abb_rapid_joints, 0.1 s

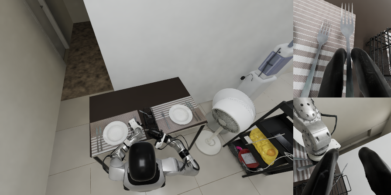R joints 3 -52 10 -24 -9 -34 15, 238 -56 220, 49 86 10, 33 -29 90, 28. L joints -40 13 -46 14 -78 -2 63, 390 37 69, 81 7 -58, 33 -87 36, 5. Camera -123 -26 1061, 62 -4 -79, -9 -100 -3
T_ROB_R: MoveAbsJ [2.7,-52.3,9.9,-24.2,-8.6,-33.8,14.9], vmax, fine, tool0;
T_ROB_R: g_MoveTo 28.1;
T_ROB_L: MoveAbsJ [-39.7,12.8,-46.2,13.8,-77.8,-2.2,63.5], vmax, fine, tool0;
T_ROB_L: g_MoveTo 5.4;

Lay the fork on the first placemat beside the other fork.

T_ROB_R: MoveAbsJ [2.7,-52.3,9.8,-24.2,-8.6,-33.8,14.9], vmax, fine, tool0;
T_ROB_R: g_MoveTo 28.9;
T_ROB_L: MoveAbsJ [-42.8,11.3,-48.8,19.7,-77.4,1.8,63.5], vmax, fine, tool0;
T_ROB_L: g_MoveTo 0.0;
